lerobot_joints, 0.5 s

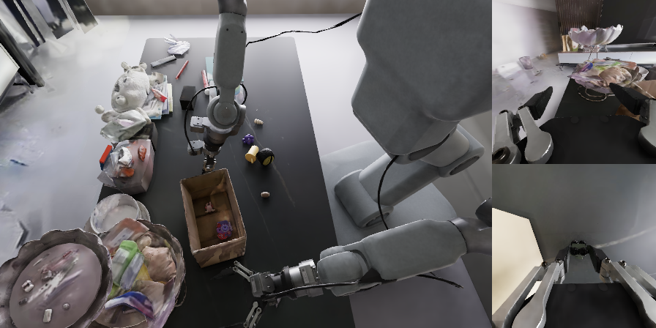R joints 7 47 -93 88 139 4 42, 441 -247 39, 23 -8 -97, -31 -95 1, 38. L joints 76 -75 -21 -90 -15 -4 1, 535 208 180, 95 -15 -26, -14 -99 3, 100. Camera 502 323 894, -20 -52 -83, -94 35 0
{"right_j1.pos": 6.6, "right_j2.pos": 47.3, "right_j3.pos": -93.0, "right_j4.pos": 88.0, "right_j5.pos": 139.1, "right_j6.pos": 3.9, "right_j7.pos": 42.1, "right_grip.pos": 38, "left_j1.pos": 75.8, "left_j2.pos": -74.7, "left_j3.pos": -21.1, "left_j4.pos": -89.6, "left_j5.pos": -14.6, "left_j6.pos": -4.4, "left_j7.pos": 1.2, "left_grip.pos": 100}

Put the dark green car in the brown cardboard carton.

{"right_j1.pos": 16.2, "right_j2.pos": 39.3, "right_j3.pos": -86.6, "right_j4.pos": 106.0, "right_j5.pos": 138.6, "right_j6.pos": -0.2, "right_j7.pos": 55.4, "right_grip.pos": 0, "left_j1.pos": 75.8, "left_j2.pos": -74.7, "left_j3.pos": -21.1, "left_j4.pos": -89.6, "left_j5.pos": -14.6, "left_j6.pos": -4.4, "left_j7.pos": 1.2, "left_grip.pos": 100}
